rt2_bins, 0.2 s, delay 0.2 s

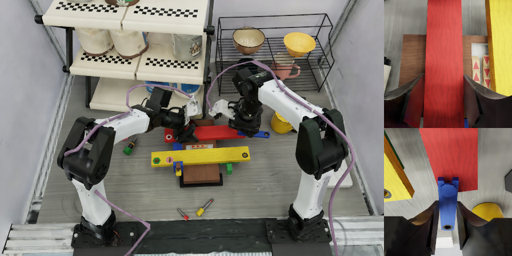R 320 -177 103, 1 15 -99, 99 -15 -1, 24. L 328 8 91, 4 -86 -50, -100 -5 0, 50. Camera -193 21 953, 53 0 -85, -2 -100 -1

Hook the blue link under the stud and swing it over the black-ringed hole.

0 125 129 127 127 128 100 255 128 128 128 127 128 127 235
